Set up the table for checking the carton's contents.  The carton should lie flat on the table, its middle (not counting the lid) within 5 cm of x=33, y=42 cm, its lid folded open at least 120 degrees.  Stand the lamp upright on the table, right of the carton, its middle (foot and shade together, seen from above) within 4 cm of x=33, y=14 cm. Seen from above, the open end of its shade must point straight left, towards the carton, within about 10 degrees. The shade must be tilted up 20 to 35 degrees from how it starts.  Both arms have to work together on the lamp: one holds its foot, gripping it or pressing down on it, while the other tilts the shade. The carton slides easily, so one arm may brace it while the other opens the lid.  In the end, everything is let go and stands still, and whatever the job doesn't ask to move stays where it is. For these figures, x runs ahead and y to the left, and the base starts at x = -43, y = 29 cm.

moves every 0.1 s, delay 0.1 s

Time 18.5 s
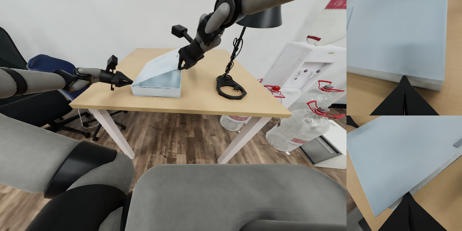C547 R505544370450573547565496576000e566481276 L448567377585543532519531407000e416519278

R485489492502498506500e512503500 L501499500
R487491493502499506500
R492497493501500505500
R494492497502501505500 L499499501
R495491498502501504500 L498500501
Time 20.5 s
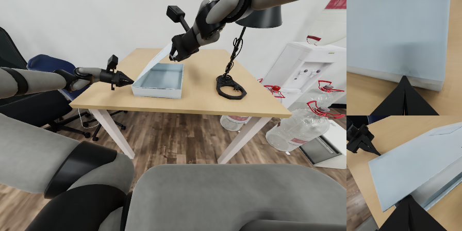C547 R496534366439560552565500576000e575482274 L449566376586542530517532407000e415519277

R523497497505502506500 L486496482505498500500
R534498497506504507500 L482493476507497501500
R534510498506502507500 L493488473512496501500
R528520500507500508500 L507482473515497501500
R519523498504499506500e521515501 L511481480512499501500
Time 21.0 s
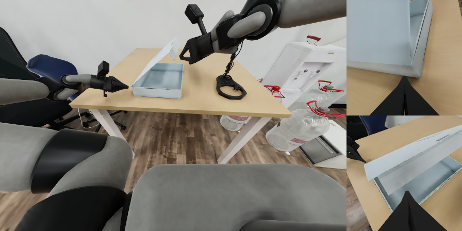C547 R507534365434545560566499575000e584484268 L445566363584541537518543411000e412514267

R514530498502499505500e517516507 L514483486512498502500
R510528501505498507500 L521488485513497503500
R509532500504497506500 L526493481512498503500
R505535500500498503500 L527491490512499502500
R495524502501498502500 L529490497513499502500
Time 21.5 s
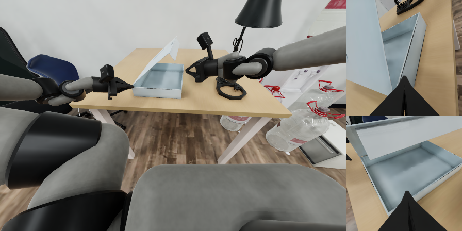C547 R514548365428534560564500577000e591492272 L457559354582534547518562424000e417501262

R489521502501497501500 L531492499513499502500
R493515502 L519495501508499501500
R492514503500499500500 L519495502508499501500
R489515504501499500500 L525495503511498501500
R484520503500498500500 L535491499513500501500
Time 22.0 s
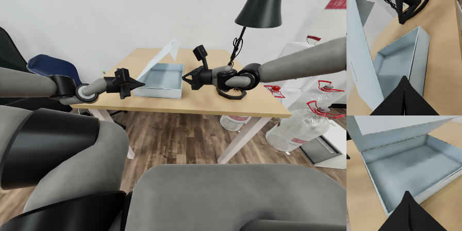C547 R509556366425532558561500579000e590496279 L471556353581527552515576437000e417500261

R489514501 L520494501508499501500
R495512501 L519493503509499500500e488519495
R498512503 L525492506512498501500e483529496
R497515503 L535488503513500499500
R498514501 L527485514514496501500
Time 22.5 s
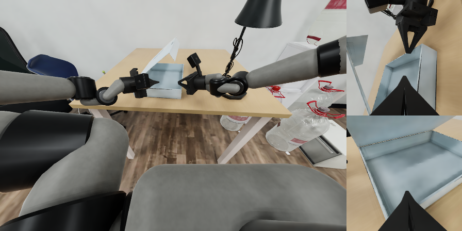C547 R505562367424531557560500580000e588499284 L486552353581520555512587452000e413508260

R499513501 L518487526512491502500
R500515500 L512492524508491501500
R501515499 L502485515508491501500
R503515498 L492474513509490501500
R504515498497500499500 L492473512510491507500e505477498
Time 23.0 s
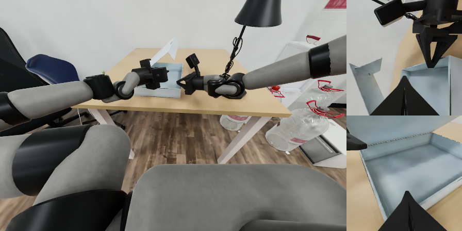C547 R504561368423529557559498581000e587501286 L494542362573511567512595471000e407528261

R504515497497500499500 L485479509507491507500e501490491
R503515496497500498500e501502505 L478477508508491505500e498493486
R503515496497500498500e501498507 L479465506510491505500
R504515496497500498500e502498508 L486467505510494504500
R503514496497499498500 L478478507506493504500e502482490
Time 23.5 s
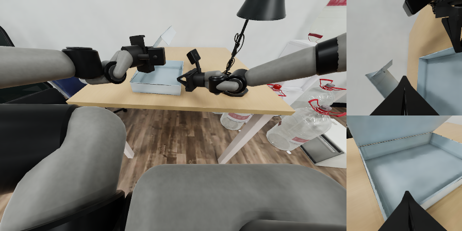C546 R505559367423528557559498581000e589500284 L489527362563509577504599485000e413508254

R502514496497500498500 L470479509506491505500e504483487
R502515496497500498500 L466468511509490506500
R502515496496500498500 L475475509507492505500
R502514496496500498500 L472484508503492502500
R502515496497500498500 L465485508502491500500
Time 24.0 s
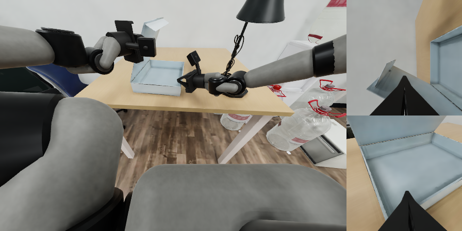C546 R505560367423528557559498581000e589501284 L478520364554507584496600494000e417501248

R502514496497500498500 L458482510502489500500e503489487
R503514496497500498500 L470487508501492500500e498497492
R503514496497500498500 L473489506501493500500
R502514496496499498500 L467490505501492500500
R502514496496499498500 L456491507501490500500
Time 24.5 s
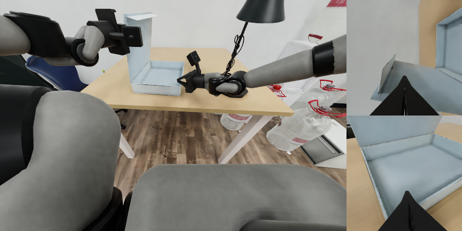C546 R505560367423528557559498581000e589501284 L464514367543506590496600495000e419497243

R503514496497500498500 L469493505501493499500
R502515495497500498500 L470496504501493499500e497500496
R503514496497500498500 L464499505500492499500e496501496
R503514496497500498500 L457498507501491500500
R503514496497500498500 L472498504501495500500
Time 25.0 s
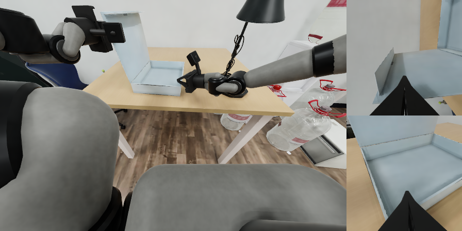C546 R505560367423528557559498581000e589501284 L448513369532506595497600495000e420496240

R502514496496500498500 L472505503500497499500
R503514496496500498500 L465509504500497499500
R503514496497500498500 L455512506500495500500
R503514496497500497500 L469510504500496500500
R503514496497500498500 L473512503
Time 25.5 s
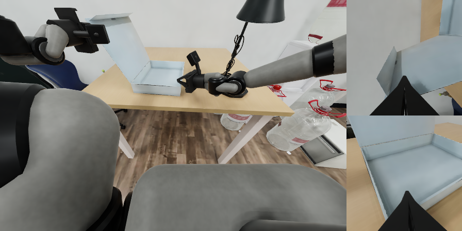C546 R505560367423528557559498581000e589501284 L434514370527505596497600495000e420496241

R503514496497500498500 L473514503e492509505
R503514496496500498500 L468517504e491511506
R503514496496500498500 L479512503
R503514496497500498500 L488504502
R503514496497500497500 L486506502
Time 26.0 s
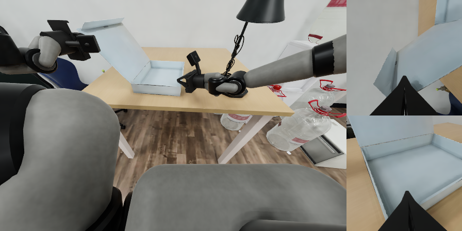C546 R505560367423528557559498581000e589501284 L424520371526506596497600495000e418500243

R503514496497500498500 L486509502
R503515496496500498500 L487509502
R503514496496500498500 L489507502
R503514496497500498500 L490507502
R503514496497500497500 L490507501
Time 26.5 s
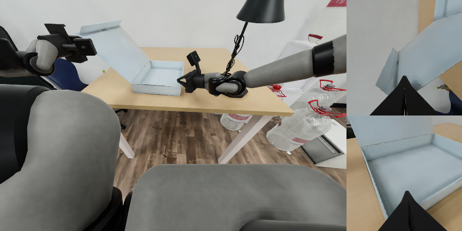C546 R505560367423528557559498581000e589501284 L420522371526506596497600495000e417501244

R503514496497500498500 L489507501
R503514496497500498500 L491506501
R503514496496500498500 L493504501
R502514496496499498500 L495503501
R503514496497500498500 L495502501
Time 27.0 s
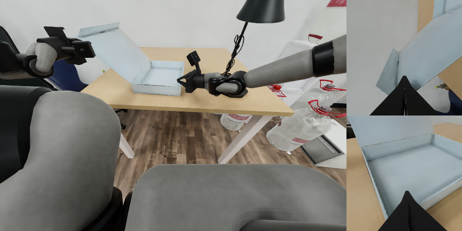C546 R505560367423528557559498581000e589501284 L418523372526505596497600495000e417502245

R503515496497500497500 L496502501
R503514496497500498500 L496503501
R503514496496500498500 L496503501
R503514496497500498500 L496502500
R503514496497500498500 L495502500
R503514496496500498500 L495502501
R503514496496500498500 L495502501
R503514496497500498500 L495502501
R503514496497500497500 L496502500
R503514496497500498500 L496502500
R503514496497500498500 L497502500
R503514496497500498500 L497502500
R503514496496500498500 L497501500
R503514496497500498500 L497501501
R503514496497500498500 L497501501
R502514495496499498500 L498500500
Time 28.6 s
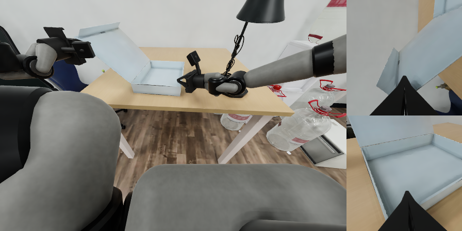C546 R505560367423528557559498581000e589501284 L417524372526505596498600496000e417502245

R503514496496500498500
R503514496497500498500
R506509495497500497500 L504495500499501498500
R508504493497500498500 L509491500499502497500
R514492489497500498500 L520483500498504494500
R518480489 L530475500497505492500
R527483490498496497540 L537472500497507491500
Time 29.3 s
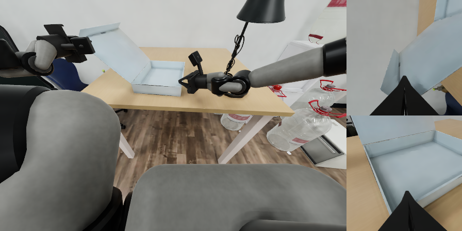C546 R508560364423531556558500581000e591499281 L421521372528506596504600492000e417502245

R531488490499492497540 L537475501497507490500
R533496491499493497535 L532481501497506491500
R535501492499492496515 L533488501496506491500
R536502491499490495505 L532493502495506490500
R538504491499491495500 L532497503494506490500
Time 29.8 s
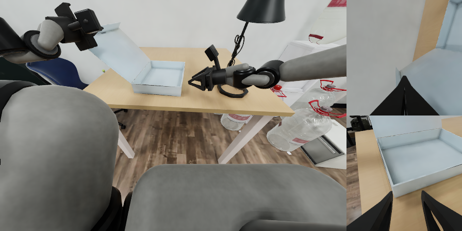C546 R521556358417535542545500589043e597496269 L437513372540506592520597485000e417502244

R538505490498490495500 L532498503494506490500
R537505489498489496500 L533498503494506490500
R537505490499490496500 L532499503494506490500
R537506490499490496500 L532499502494506490500
R536505489498490496500 L533499502494507489500
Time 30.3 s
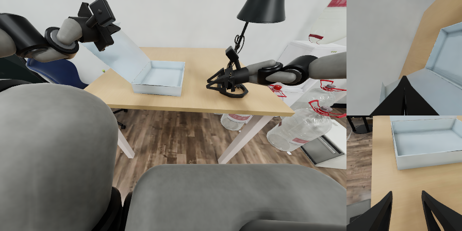C546 R539557353413543524526498596044e601497263 L452514374549508587535589472000e415506248

R536506489498490496500 L533498502495507490500
R536506491498488495500 L535499503494507489500
R537507492498487495500 L539499503493507488500
R528505495499490497500 L532499501494506490500
R523505499500491494500 L533499501494507490500
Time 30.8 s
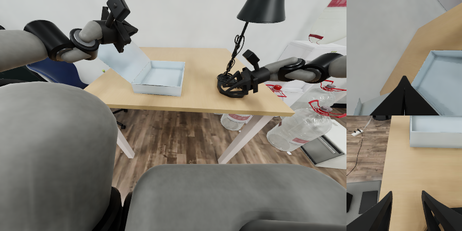C546 R557560348414550505506500600044e603499264 L468515376560505580548577459000e413513255

R524506501501490490500 L535499503493507489500
R519502504502492492500 L532499502494507490500
R514503505502491493500 L532498501495507490500e499523520
R517506507501490490500 L536499502493507488500e501528524
R515505507501492492500 L532504500493507490500
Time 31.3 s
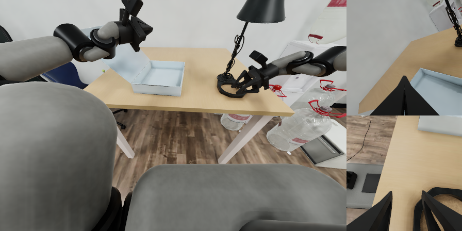C546 R568562350422562494491498600044e602501269 L482514378568501573556564447000e412522264

R513504507502491492500 L532508501492507490500
R517506507501489490500 L535504502492507488500
R514504507501492492500 L530503502493506490500
R513504507501492492500e498507514 L529501503494506490500
R517506507501490490500 L532499504493506488500
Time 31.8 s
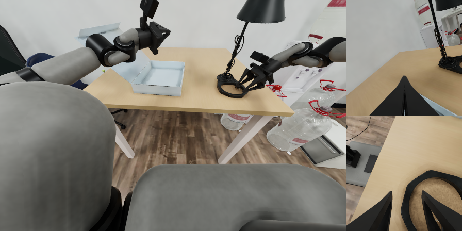C546 R576564354434573486475497597044e599503276 L498516379576495565560546434000e415534275

R515505507501492493500 L530502502493506490500
R512506505500493494500 L525501502495505492500e513520518
R511506504500493493500 L521499503496504493500e513519516
R509502505501493494500 L520500502495504493500
R507501504501494495500 L515502503495503494500
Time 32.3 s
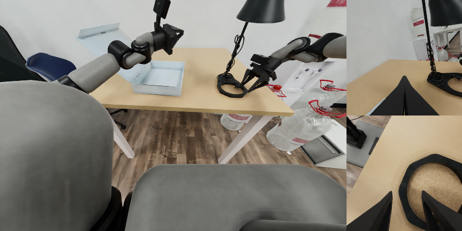C546 R583565357446582480462498593044e597507283 L511516380580488559559530425000e421543284

R505502503500497497500 L511501502497502496500
R504503502499497497500 L510502501497502497500
R504502502500497497500 L509502502497501497500
R504501502500497498500 L508503502497501497500
R505501501499497498500e500497506 L509503501497502497500
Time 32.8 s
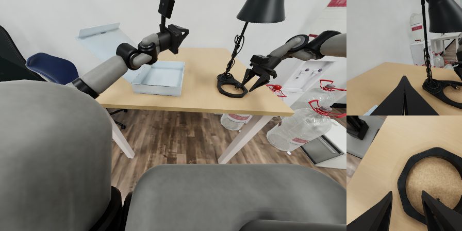C546 R586566359452585479457499591044e596508285 L516516381581485557559523422000e424546288

R505500500499497498500 L507500502497502497500
R504498501500497498500 L508497501499502497500
R503499500 L506499501
L503499500
hold
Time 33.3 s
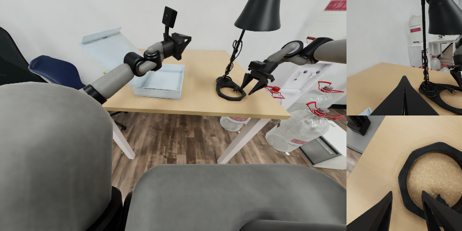C546 R589571358454586478456500590044e595511286 L521522382582483554556519420000e426551290

hold
hold
hold
hold
hold
hold
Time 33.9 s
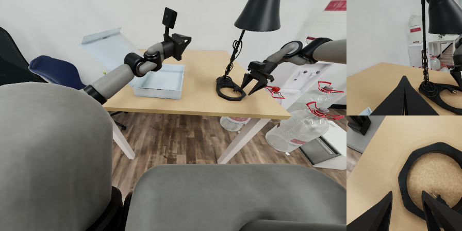C546 R589572358455586478456500590044e595511287 L521522382582483554556518420000e426551290

hold
R499506498
R497514495
R498515496
R499513497
R501510499
R501510499
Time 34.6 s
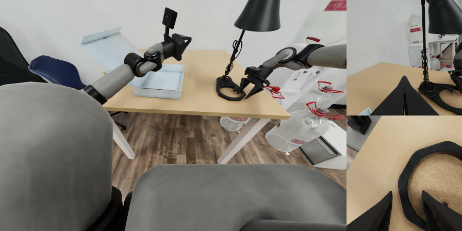C546 R588577357455586477455500589044e596512287 L521522382583483554556518419000e426551290

R501507499500501500460
R501503500500501500460
R501500500500501500470
R501499500500502500478
R502499499500502500478
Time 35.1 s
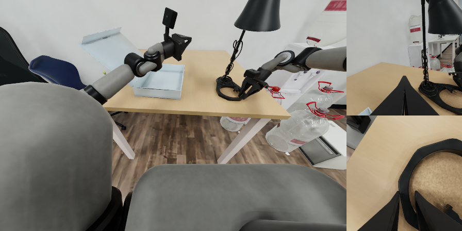C546 R588579357455586477454500589023e596513287 L521522382583483554556518419000e426551290

R502500500500502500478
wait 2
R501490500
R501481500
R500482499
R498480501501504500480
R492483503502507500482
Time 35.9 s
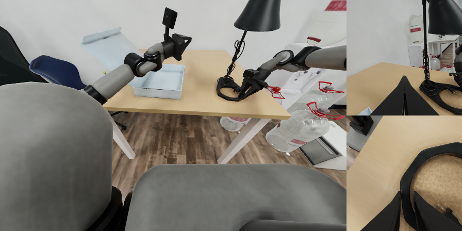C546 R586578355456586474454503589019e596512286 L521522382583483554556518419000e426551290

R486484505503509501482
R480485507503510501483
R477485508503511501490
R476484509503511501490
R475485509504511501490
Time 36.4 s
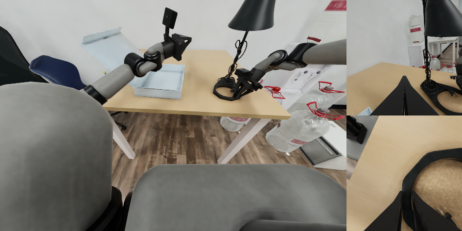C546 R578578355454586480468505595015e595506282 L521522382583483554556518419000e426551290

R473485510504511501490
R473484511504510502490
R471484512503512502490
R469485513503514502490
R469484514504515501490
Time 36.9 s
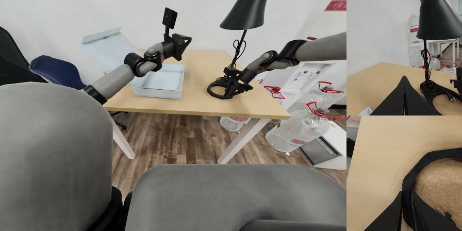C546 R567578358451587491489505599015e593501279 L521522382583483554556518419000e426551290

R469485514504515501490
R470484515504515501490
R470485515503514501490
R470485516503514501490
R470485516503515501490
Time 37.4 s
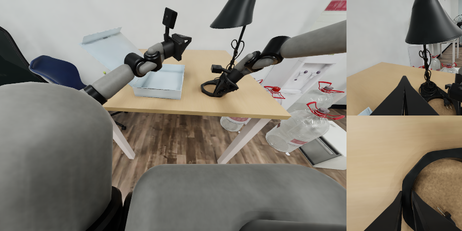C546 R554578363451587505517503598015e589497279 L521522382583483554556518419000e426551290

R469485517503515501490
R470485517503514501490
R470485518503514501490
R470485518503514501490
R470485519503514502490
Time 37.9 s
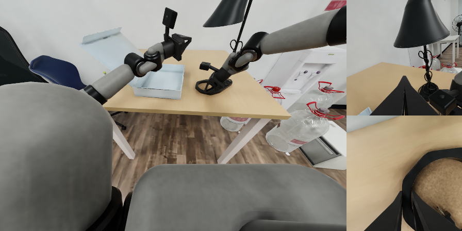C546 R543578370457588519544502590015e584496283 L521522382583483554556518419000e426551290

R472485520503514502490
R480485514503509502490
R482486513503507502490
R481487514503508502490
R484487513503507502490
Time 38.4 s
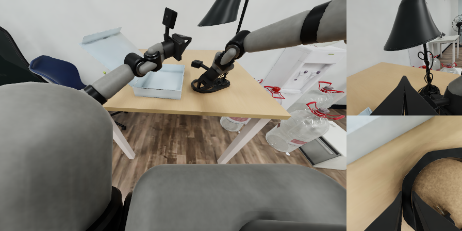C546 R535578376462588528561501579015e578498288 L521522382583483554556518419000e426551290

R485490510503505502490
R487492509503504502490
R488492507502502502490
R490494504
R492497502
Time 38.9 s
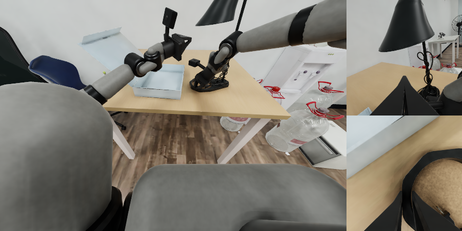C546 R532578379464587533567500574015e576499290 L521522382583483554556518419000e426551291

R493500502
R493501502
R493500503
R494499502
R495499501
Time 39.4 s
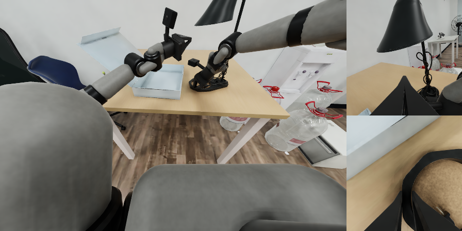C546 R531578380464587534567499574015e576499291 L521522382583483554556518419000e427551291

R495499500
R495499500
R496499501
R496499501
R495499501
R496499501
R495499500
R495499500
R496499501
R496499501
R495499501
R495499500
R495499500
R496499501
R496499501
R495499500
R495499501
R496499501
R495499500
R495499500
R496499501
R496499501
R495499501
R495499500 L511494508
R495499500 L523490516
R495499501 L521489511
R496499501 L522485510
R496499500 L525487517
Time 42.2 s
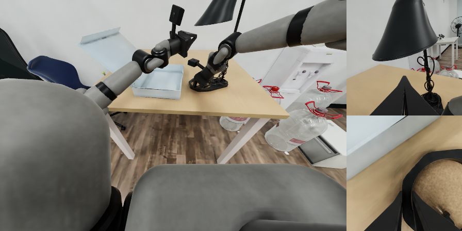C546 R531578380464587534567499574015e576499291 L527520386583482554556518419000e433551296

R496499500 L520491512
R496499500 L510484504
R496499501 L501480505501500499500
R497499501 L493476506502499498500e504496504
R497499500 L488471502502500497500
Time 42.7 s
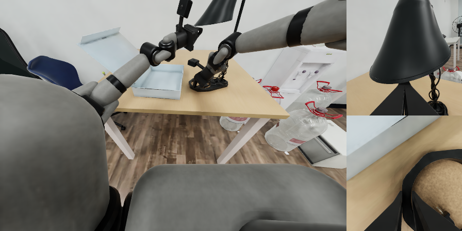C546 R531578380464587534567499574015e576499291 L533516392583483554556518419000e439549301

R496499499 L483465501504499495500
R497499499 L482464501505499495500
R497499499 L483463500505500495500
R497499499 L483460498506500495500
R497499499 L485458498506500495500
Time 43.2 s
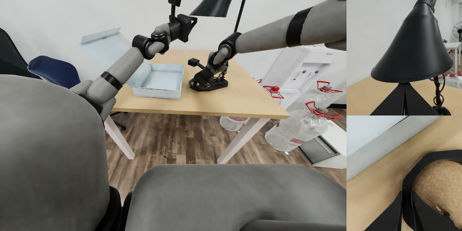C546 R531578380464586535568499574015e576499291 L526507394581477554558516420000e438549301

R496499499 L486459498506500495500
R496499499 L488459496506500495500
R497499499 L489459496505501495500
R497499499 L495469495504501496500e504497504
R497499499 L500478494504501498500e504500503
